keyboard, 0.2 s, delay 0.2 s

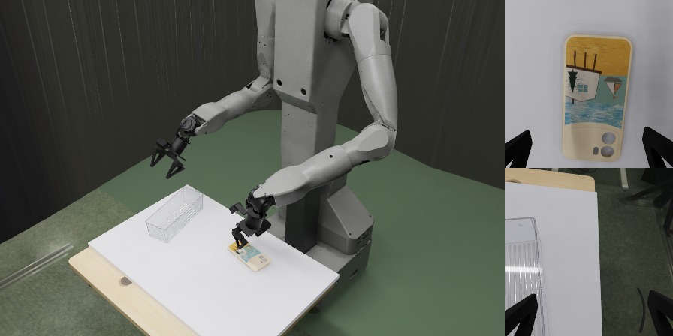R -361 1121 1624, -57 64 -52, -74 -13 65, 89. L -14 1219 1329, -18 97 14, 71 3 70, 89. Base. Camera 1305, 0 56 83, 100 0 0

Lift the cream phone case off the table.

L> a3 f5 s3
